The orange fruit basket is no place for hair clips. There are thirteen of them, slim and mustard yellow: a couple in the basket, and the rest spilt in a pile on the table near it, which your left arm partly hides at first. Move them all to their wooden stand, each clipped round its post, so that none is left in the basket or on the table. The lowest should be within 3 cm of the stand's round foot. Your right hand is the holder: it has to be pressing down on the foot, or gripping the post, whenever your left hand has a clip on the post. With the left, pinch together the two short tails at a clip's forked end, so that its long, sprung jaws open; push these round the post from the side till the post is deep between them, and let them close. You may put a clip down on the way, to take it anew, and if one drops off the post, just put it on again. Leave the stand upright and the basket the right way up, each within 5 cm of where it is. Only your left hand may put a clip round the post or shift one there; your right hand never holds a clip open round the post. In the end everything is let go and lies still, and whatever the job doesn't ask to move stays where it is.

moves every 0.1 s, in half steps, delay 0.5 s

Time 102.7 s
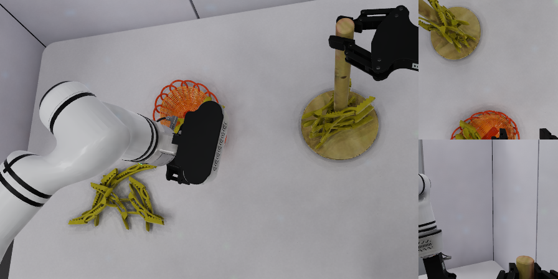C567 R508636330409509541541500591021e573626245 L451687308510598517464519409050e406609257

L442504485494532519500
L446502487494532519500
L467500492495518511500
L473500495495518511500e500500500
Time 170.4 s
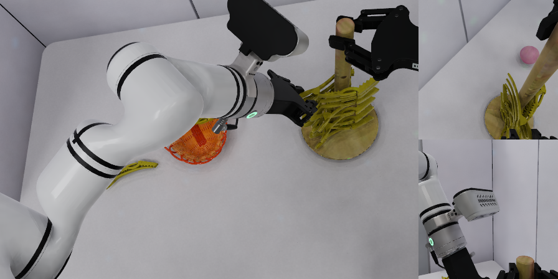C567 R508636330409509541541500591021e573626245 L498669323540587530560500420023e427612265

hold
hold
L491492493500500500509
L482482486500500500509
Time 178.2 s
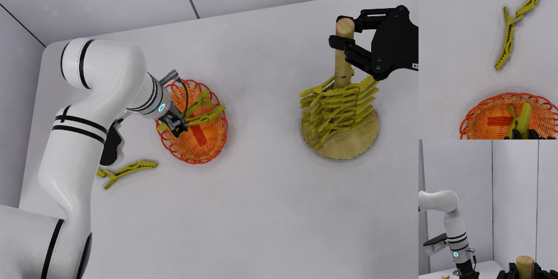C567 R508636330409509541541500591021e573626245 L441698331499598519451483585015e431615264

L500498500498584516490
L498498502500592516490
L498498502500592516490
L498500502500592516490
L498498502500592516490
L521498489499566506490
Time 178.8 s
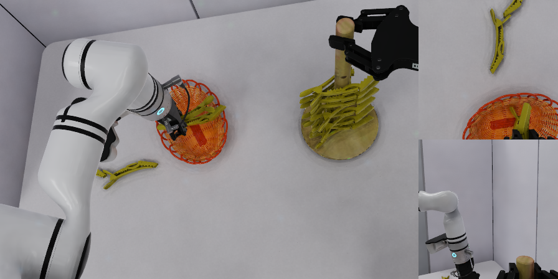C567 R508636330409509541541500591021e573626245 L441698330499598518464483592015e431615264

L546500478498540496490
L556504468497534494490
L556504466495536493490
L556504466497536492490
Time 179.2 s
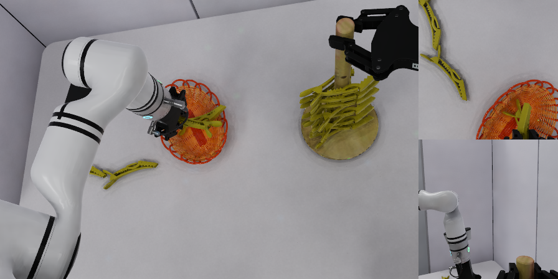C567 R508636330409509541541500591021e573626245 L442698330500598518545484588015e428614264

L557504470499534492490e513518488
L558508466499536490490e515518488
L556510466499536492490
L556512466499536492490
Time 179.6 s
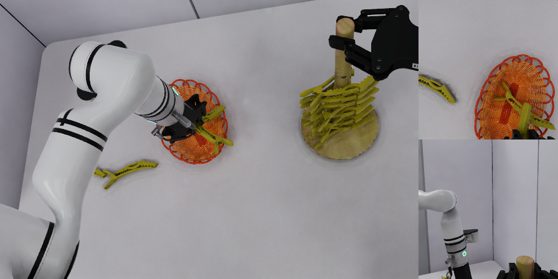C567 R508636330409509541541500591021e573626245 L450698326507599516572484568015e428615263

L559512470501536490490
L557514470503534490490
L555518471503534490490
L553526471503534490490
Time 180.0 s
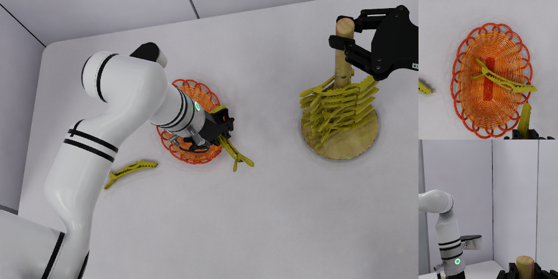C567 R508636330409509541541500591021e573626245 L462699320516598512587480546015e429618261

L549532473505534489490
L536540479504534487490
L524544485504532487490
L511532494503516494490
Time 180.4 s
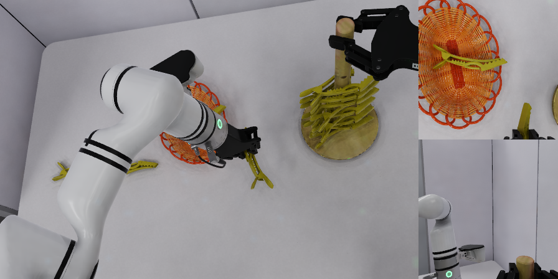C567 R508636330409509541541500591021e573626245 L474702314525596507594474521015e431620259

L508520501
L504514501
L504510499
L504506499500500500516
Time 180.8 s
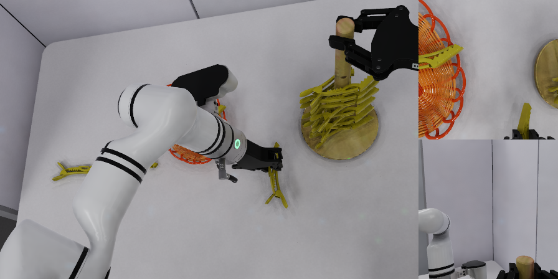C567 R508636330409509541541500591021e573626245 L482709309535594503594466494015e434622258

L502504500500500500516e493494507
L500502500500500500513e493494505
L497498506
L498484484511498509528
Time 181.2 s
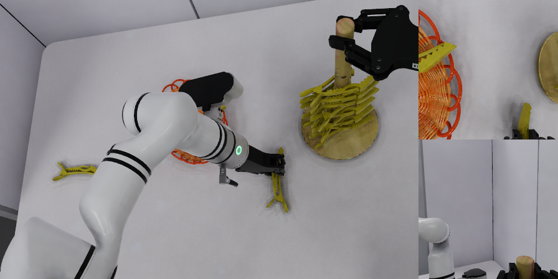C567 R508636330409509541541500591021e573626245 L483713308536593502593464490015e435621259

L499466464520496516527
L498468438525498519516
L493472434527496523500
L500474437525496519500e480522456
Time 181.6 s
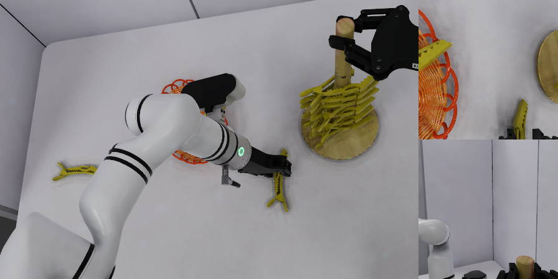C567 R508636330409509541541500591021e573626245 L484714308537593502593464490029e434622258

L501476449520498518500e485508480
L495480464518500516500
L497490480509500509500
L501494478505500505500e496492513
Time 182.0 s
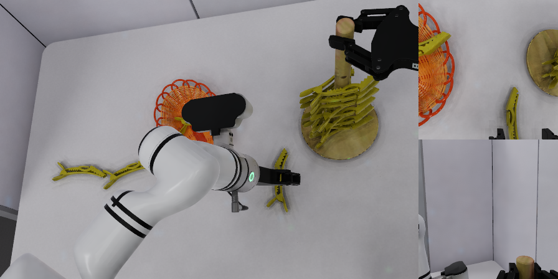C567 R508636330409509541541500591021e573626245 L483707301525595518597477489056e428629248

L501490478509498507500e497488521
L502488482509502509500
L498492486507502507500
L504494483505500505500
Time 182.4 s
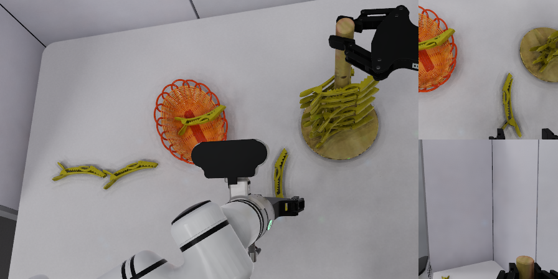C567 R508636330409509541541500591021e573626245 L484702292513594532599490489056e426632242

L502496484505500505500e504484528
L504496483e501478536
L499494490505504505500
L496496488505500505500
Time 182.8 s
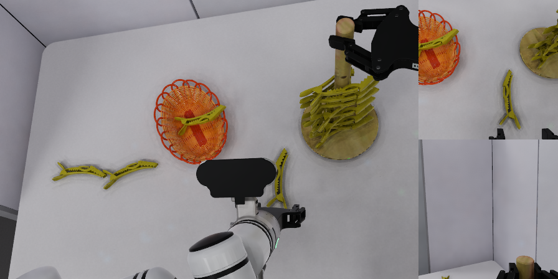C567 R508636330409509541541500591021e573626245 L483700289508592538599495490056e427631244

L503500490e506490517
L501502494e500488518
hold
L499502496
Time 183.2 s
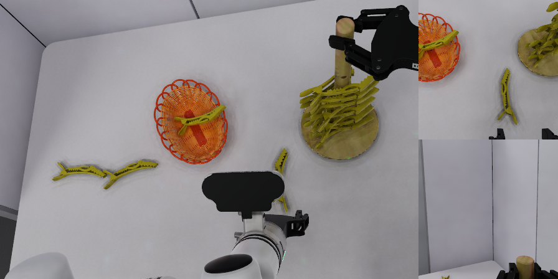C567 R508636330409509541541500591021e573626245 L484699287505591541600499491056e428629248

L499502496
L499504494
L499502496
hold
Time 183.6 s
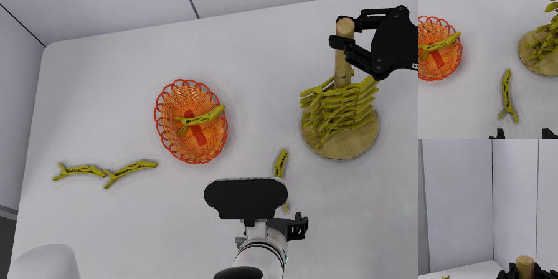C567 R508636330409509541541500591021e573626245 L484698286504590543600500492056e429628249

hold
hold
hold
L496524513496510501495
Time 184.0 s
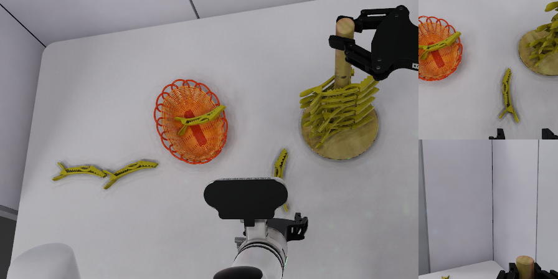C567 R508636330409509541541500591021e573626245 L484698285504590543600500491056e429628250

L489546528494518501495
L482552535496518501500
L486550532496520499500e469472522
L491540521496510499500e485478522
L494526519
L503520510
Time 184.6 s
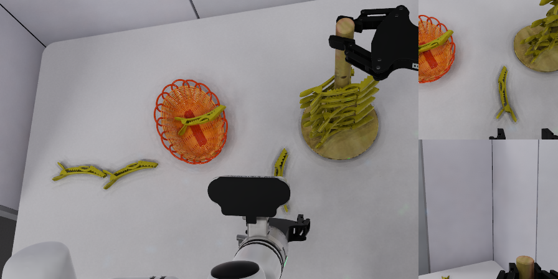C567 R508636330409509541541500591021e573626245 L484702286506591541599500485054e427627250

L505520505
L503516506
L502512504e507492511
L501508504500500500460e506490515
